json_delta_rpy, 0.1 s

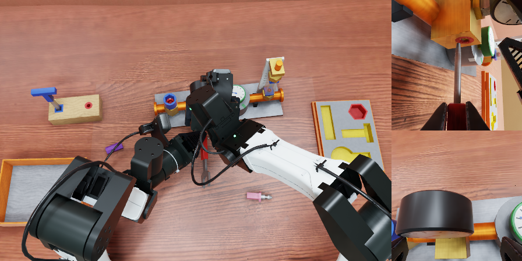R 402 20 106, 72 16 -67, 5 -98 -18, 74. L 330 41 65, 64 -68 -36, 2 -46 89, 15. Camera 37 41 896, 35 1 -94, -3 -100 -2

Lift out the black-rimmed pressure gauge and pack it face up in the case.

{"right": {"position": {"x": 0.3, "y": 0.2, "z": -0.9}, "rotation": {"roll": -0.2, "pitch": 0.1, "yaw": -0.1}, "grip": 0.73}, "left": {"position": {"x": 1.3, "y": 0.0, "z": 0.1}, "grip": 0.00}}
